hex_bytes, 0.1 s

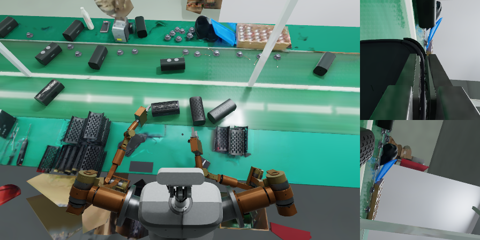R 85 1212 538, -10 -11 99, -29 -95 -13, 84. L -255 1319 791, 47 13 87, 9 -99 10, 2. Camera 1410, -1 89 46, 100 1 0

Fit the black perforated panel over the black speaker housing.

8008008008008008000008238207E27FD80A7F8809
